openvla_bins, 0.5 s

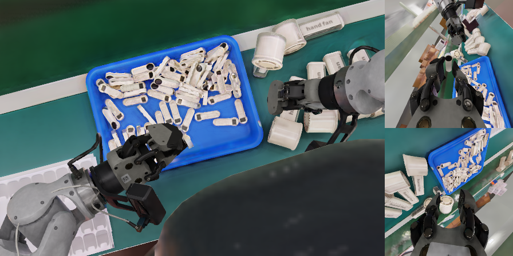R 160 -47 866, -55 9 83, -83 -13 -54, 44. L -24 20 783, 86 -50 11, 30 68 67, 15. Camera 1022, 0 -17 -99

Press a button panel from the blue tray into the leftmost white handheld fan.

154 115 154 125 202 148 96 114 127 125 60 146 106 0
